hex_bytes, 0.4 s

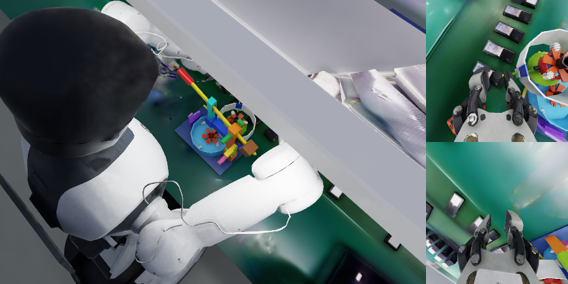R 284 1004 222, 15 92 -35, -99 15 -4, 30. L 113 1023 595, 73 61 -30, -36 -2 -93, 28. Camera 1131, 0 94 35, 100 0 0

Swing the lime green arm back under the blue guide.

800800800800800800BF77F38067FC7F77EB7FDFFF
